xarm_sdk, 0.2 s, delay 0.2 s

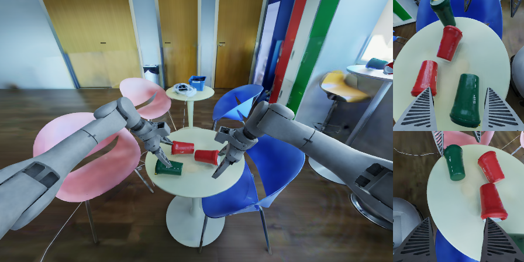R 577 -71 131, 24 38 -89, 95 -29 13, 119. L 652 157 130, 27 -42 -87, -96 -5 -27, 119. Base. Camera 48 25 662, 84 0 -54, 0 -100 0
right.set_servo_cartesian([577.2, -70.6, 131.0, 171.4, -25.4, 76.8])
right.set_gripper_position(843)
left.set_servo_cartesian([651.7, 157.2, 129.8, -162.7, -24.4, -94.2])
left.set_gripper_position(842)
base.move(0.0, 0.0, 0.0)

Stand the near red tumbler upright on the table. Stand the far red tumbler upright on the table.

right.set_servo_cartesian([577.4, -70.8, 131.1, 171.4, -25.4, 76.8])
left.set_servo_cartesian([651.7, 157.0, 130.0, -162.7, -24.4, -94.2])
left.set_gripper_position(841)
base.move(20.3, 0.0, 0.0)
